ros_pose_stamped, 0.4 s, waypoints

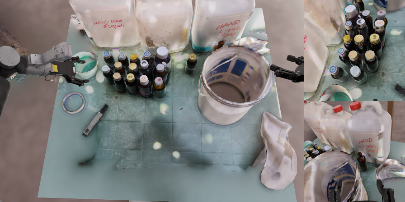R 476 -318 266, 67 60 -43, 53 -80 -28, 70. L 539 330 124, 29 -55 -79, -96 -20 -21, 70. Camera 149 7 853, 35 8 -94, 2 -100 -8
right_pose: {position: {x: 0.4765, y: -0.3178, z: 0.2664}, orientation: {x: -0.828, y: -0.175, z: -0.462, w: 0.265}}
right_gripper: {position: 0.0704}
left_pose: {position: {x: 0.5389, y: 0.3299, z: 0.1243}, orientation: {x: 0.710, y: -0.623, z: 0.306, w: 0.118}}
left_gripper: {position: 0.0704}

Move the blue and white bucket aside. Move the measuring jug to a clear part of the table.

right_pose: {position: {x: 0.5038, y: -0.2669, z: 0.2731}, orientation: {x: -0.875, y: -0.224, z: -0.392, w: 0.173}}
left_pose: {position: {x: 0.5390, y: 0.3300, z: 0.1243}, orientation: {x: 0.711, y: -0.623, z: 0.306, w: 0.117}}
